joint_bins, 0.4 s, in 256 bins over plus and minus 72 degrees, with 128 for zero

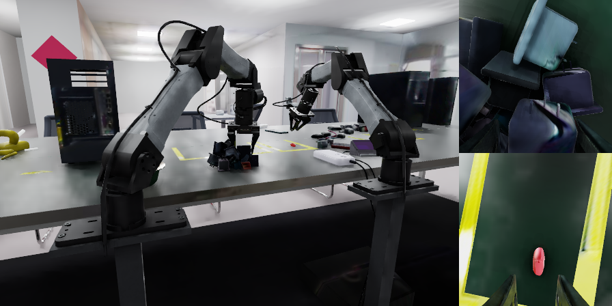R joints -12 144 136 -56 -12 -20, 582 -399 90, 45 11 -88, 19 -98 -3, 31. L joints -47 139 125 -70 -3 -23, 343 -46 61, 11 -3 -99, -41 -91 -2, 55. Camera -446 277 237, 92 -32 -22, -33 -94 0

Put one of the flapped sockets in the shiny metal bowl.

128 128 128 128 128 128 82 128 127 127 129 128 128 35
